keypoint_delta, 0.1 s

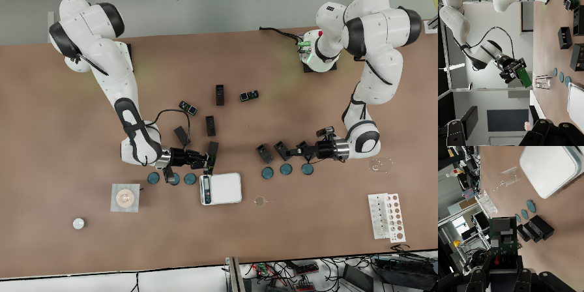R -40 1281 77, 91 40 -7, -31 81 49, 35. L 291 1237 107, -100 0 -10, 0 100 0, 68. Camera 1525, 0 99 11, 100 0 0

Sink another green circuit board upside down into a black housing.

R511501516501489529527436488 L467500497501504501501495501
